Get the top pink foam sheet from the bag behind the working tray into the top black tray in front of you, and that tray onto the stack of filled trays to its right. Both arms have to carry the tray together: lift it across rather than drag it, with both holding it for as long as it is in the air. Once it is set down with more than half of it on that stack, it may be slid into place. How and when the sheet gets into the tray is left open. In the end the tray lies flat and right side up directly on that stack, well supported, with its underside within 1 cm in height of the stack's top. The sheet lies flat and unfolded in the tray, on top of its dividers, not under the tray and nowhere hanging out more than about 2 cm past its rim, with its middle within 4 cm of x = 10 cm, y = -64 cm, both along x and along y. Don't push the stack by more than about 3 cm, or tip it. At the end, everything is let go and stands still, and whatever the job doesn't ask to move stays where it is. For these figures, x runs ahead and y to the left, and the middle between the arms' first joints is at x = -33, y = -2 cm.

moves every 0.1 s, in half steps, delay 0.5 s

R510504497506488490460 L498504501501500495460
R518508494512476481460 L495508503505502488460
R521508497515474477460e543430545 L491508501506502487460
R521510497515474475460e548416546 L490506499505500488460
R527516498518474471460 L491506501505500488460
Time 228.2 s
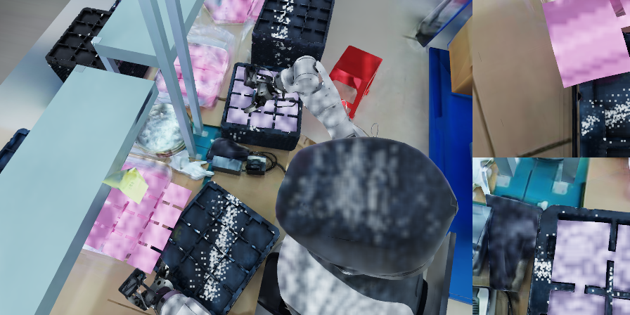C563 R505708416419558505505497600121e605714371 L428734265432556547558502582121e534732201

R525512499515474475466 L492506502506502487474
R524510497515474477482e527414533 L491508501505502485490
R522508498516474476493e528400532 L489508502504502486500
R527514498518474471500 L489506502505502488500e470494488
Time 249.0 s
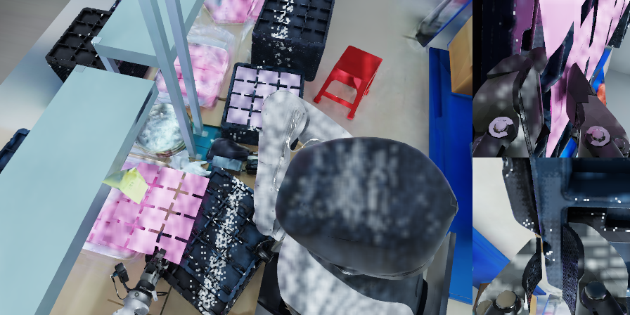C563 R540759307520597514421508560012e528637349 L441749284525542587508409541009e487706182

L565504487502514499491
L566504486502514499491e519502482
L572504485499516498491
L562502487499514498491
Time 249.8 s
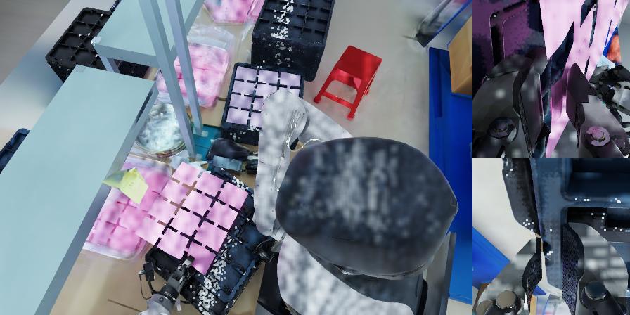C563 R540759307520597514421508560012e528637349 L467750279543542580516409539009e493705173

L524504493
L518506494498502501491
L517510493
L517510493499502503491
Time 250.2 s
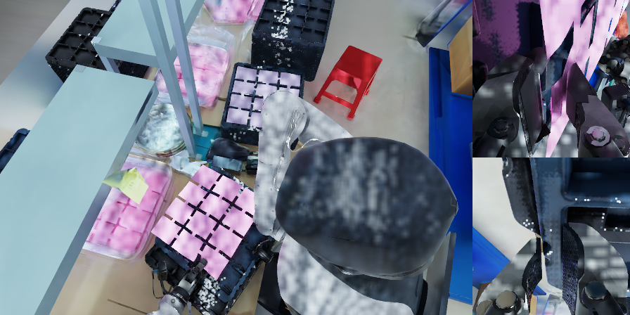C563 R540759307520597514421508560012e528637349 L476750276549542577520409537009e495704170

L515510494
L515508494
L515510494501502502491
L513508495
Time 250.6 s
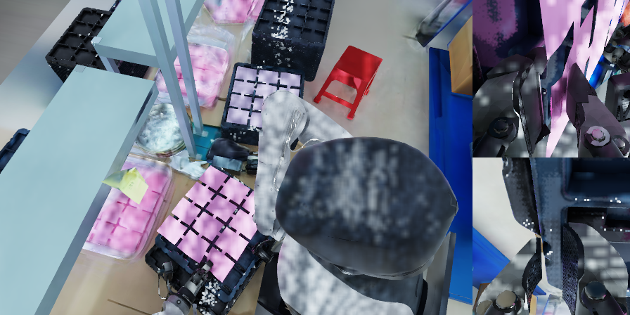C563 R540759307520597514421508560012e528637349 L480751275550543575521410537009e497703168

L508504498
L504502500
hold
hold
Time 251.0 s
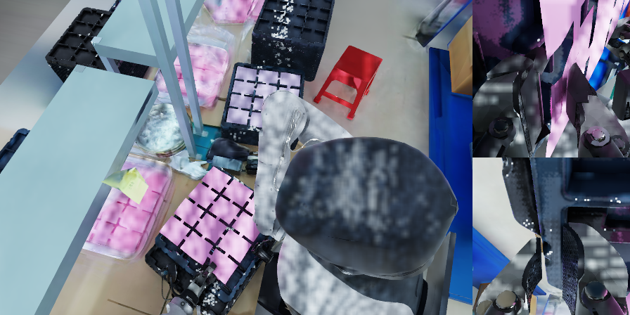C563 R540759307520597514421508560012e528637349 L483753274550544575523410537009e498703167

L503500501498500501515
L500500500498500501515
L500500500500500500512
hold
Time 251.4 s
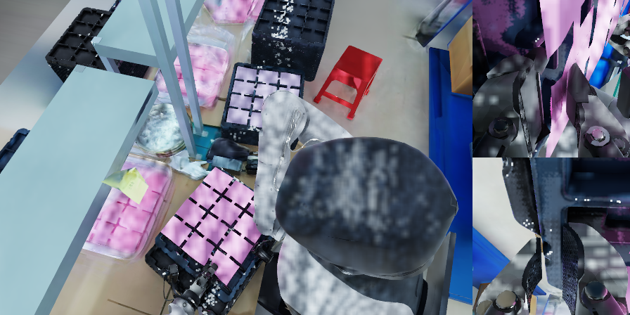C563 R540759307520597514421508560012e528637349 L483753273550544575524410537009e498702166

hold
hold
hold
L491500489
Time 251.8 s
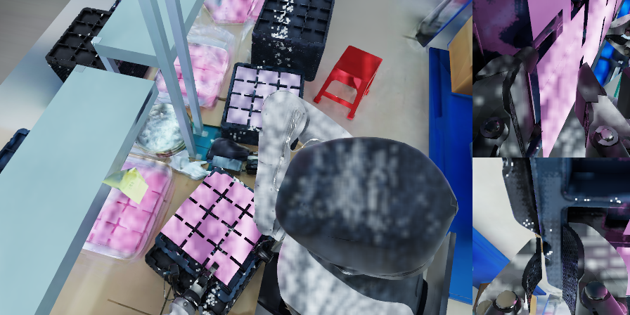C563 R540759307520597514421508560012e528637349 L484753274550544575524410537023e498702166

L484500477
L477498469
L479496473
L483496480
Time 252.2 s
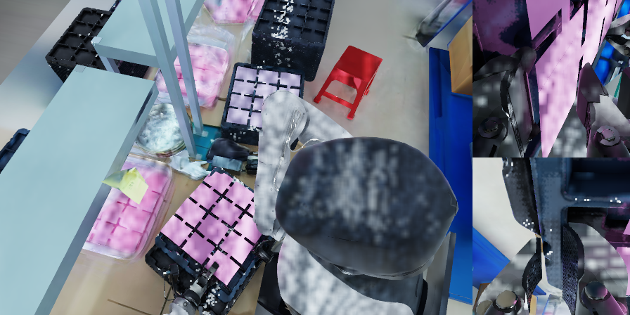C563 R540759307520597514421508560012e528637349 L484753274550544575524410537023e498702166

L483486475
L477476469
L483484480
L491494493
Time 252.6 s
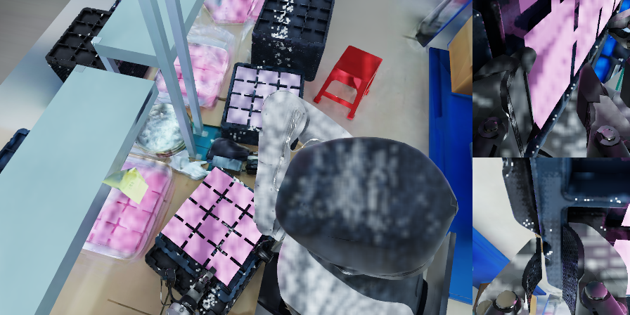C563 R540759307520597514421508560012e528637349 L481753269550544574524410537023e498700165

hold
hold
hold
R496498498 L475500482491502501527
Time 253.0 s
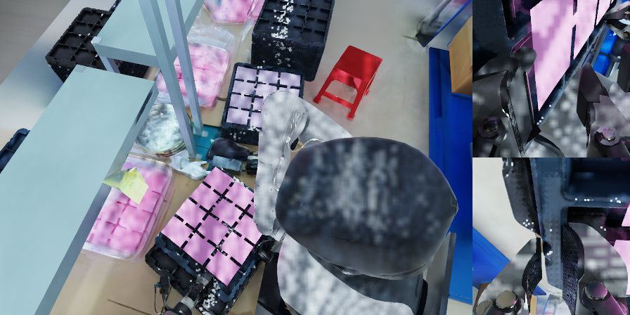C563 R540759307520597514421508560012e528637349 L477750264550544574524410537023e498698163

R491496493 L451500464480504502527
R491496493500498500490 L449500469483504503517
R485498490501494502490 L450500471484504505500
R477500485502494503490 L445502465479506503500e462478518
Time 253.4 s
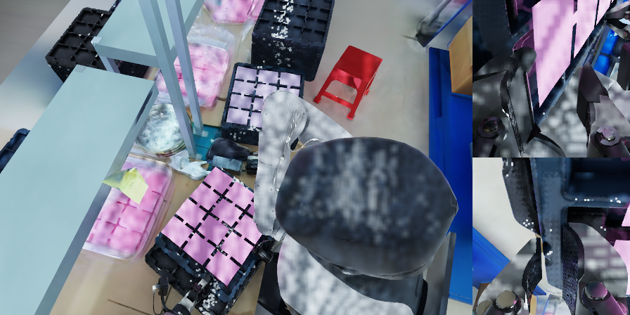C563 R540759307520597514421508560012e528637349 L477750264550544574524410537023e497697163

R477500485502494503490 L450498471483504503500e464474514
R476500484502492503490 L449500469481504504500
R473500481502490503490 L445504463479504503500
R476500484502492503490 L452500475486502504500
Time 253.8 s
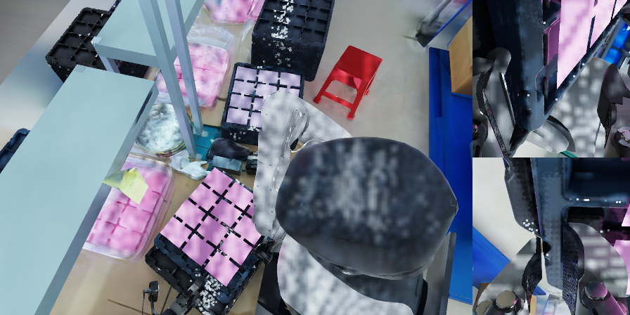C563 R538759306520597514420508559012e528637347 L469751256552554566526416548050e493695165

R474500483502492503490 L457516482489502502500e462468522
R471500482502490503490 L457530479489504502500e460468531
R476500484502492503490 L461526481489502502500
R479500484502492503490 L488518500
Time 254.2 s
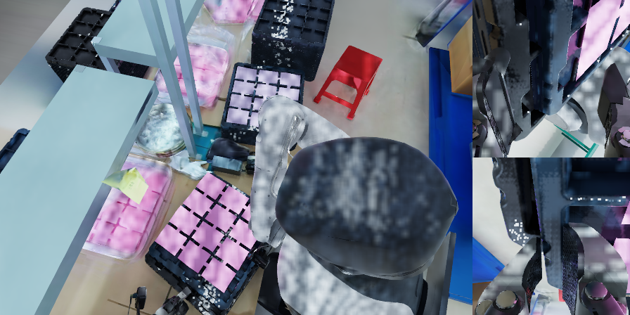C563 R533759303517597516417506555012e526637343 L458751249553564555530424558050e486691169

R475500482503490505490e491514489 L509518511
R480502486502492503490e491518496 L516518516
R489504490501496502490 L518518515e496490500
R492502495 L514516512e494486501
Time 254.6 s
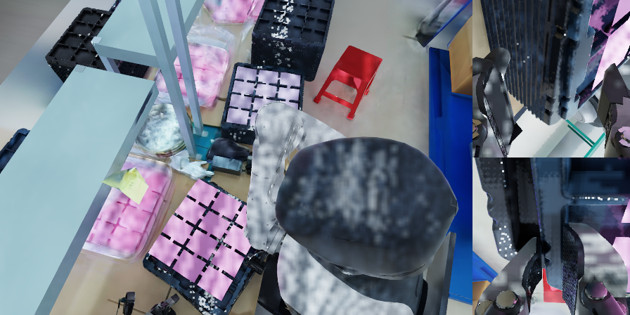C563 R529759300514597518414503550012e525637339 L450756245554568550531429563050e480688173

R495500496 L508510505
R496500498e497512511 L506506506
Re498514513 L508508509
L510510508
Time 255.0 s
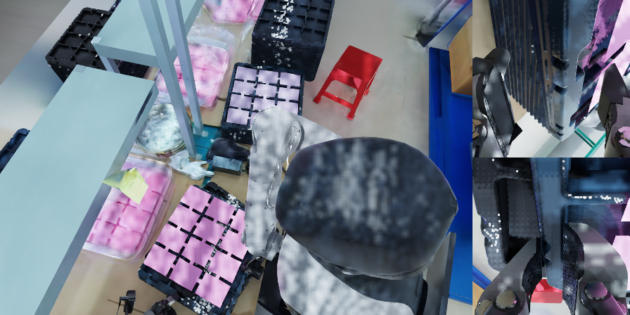C563 R525759298511597520411501546012e523639338 L452759248554568550531429563050e479687175

L511512507e496490500
L508508505e494486501
hold
hold
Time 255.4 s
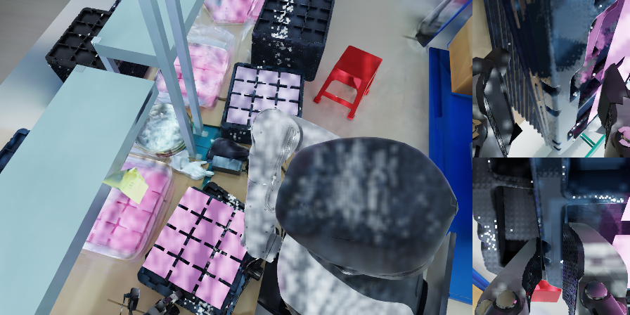C563 R524759297511597521411500545012e523640338 L453761249553568550531429563050e478686176

hold
hold
L501498502501500502460
L501498502501500502460
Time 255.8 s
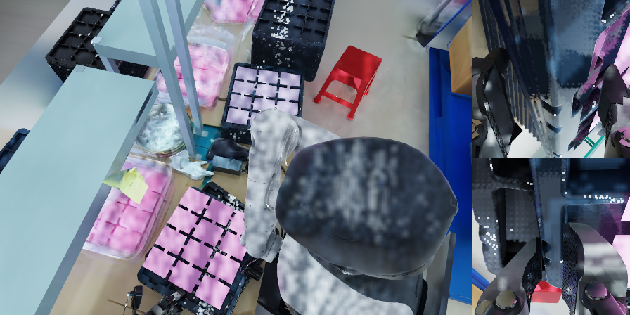C563 R524759297511597521411500545012e523641338 L455762249554568549531429563050e478685176

L500500500500500500462
L503500501500500500466
L503500501500500500466
L501500502500500500466
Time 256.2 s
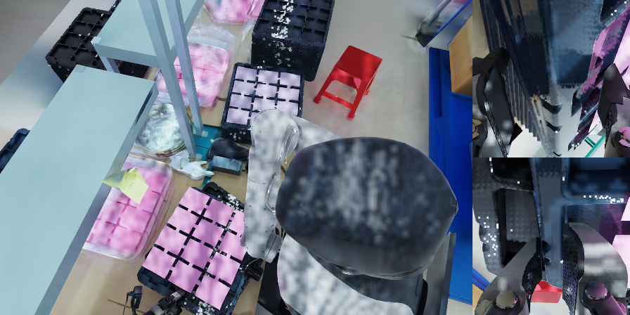C563 R524759297511597521411500545012e523641338 L454762250553568550532429563038e478685176

R498486501 L498486501
R497474502 L497470502
R494464501 L495462503
R492462502 L495460503
